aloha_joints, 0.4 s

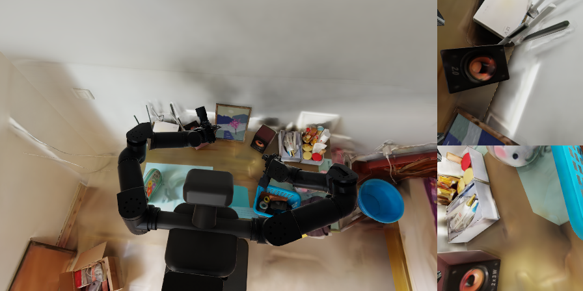R joints -98 -65 137 -124 54 17 64, 430 -329 217, 50 -31 -81, 43 90 -8, 106. L joints -77 26 -101 -90 134 -12 77, 561 94 241, 52 25 -82, 44 -90 0, 107. Camera -147 -42 1446, 46 3 -89, 10 -99 2
[-1.350, 0.454, -1.770, -1.566, 2.334, -0.209, 1.350, 1.00, -1.717, -1.140, 2.395, -2.167, 0.950, 0.300, 1.119, 1.00]

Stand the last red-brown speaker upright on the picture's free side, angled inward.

[-1.426, 0.471, -1.846, -1.518, 2.343, 0.078, 1.290, 1.00, -1.717, -1.140, 2.395, -2.167, 0.950, 0.300, 1.119, 1.00]
